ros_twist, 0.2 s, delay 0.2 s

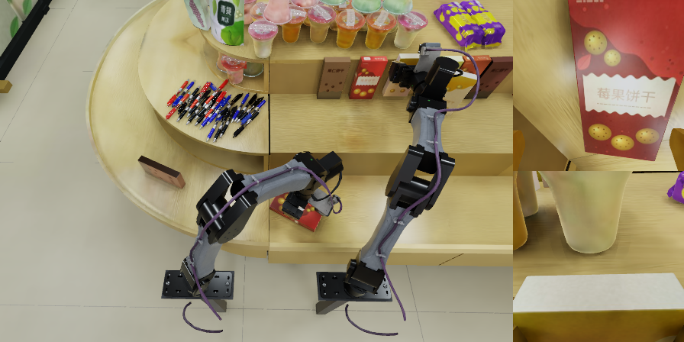R 607 -418 291, 98 -1 -18, -1 -100 -1, 75. L 252 -80 70, 19 1 -98, -86 49 -16, 92. Camera -162 34 944, 51 3 -86, 1 -100 -2

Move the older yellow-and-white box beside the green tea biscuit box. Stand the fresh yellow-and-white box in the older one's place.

right_twist: {linear: {x: 0.001, y: 0.009, z: -0.018}, angular: {x: 0.00, y: 0.00, z: 0.00}}
right_gripper: {position: 0.051}
left_twist: {linear: {x: 0.000, y: -0.002, z: -0.002}, angular: {x: 0.01, y: 0.00, z: 0.00}}
left_gripper: {position: 0.093}
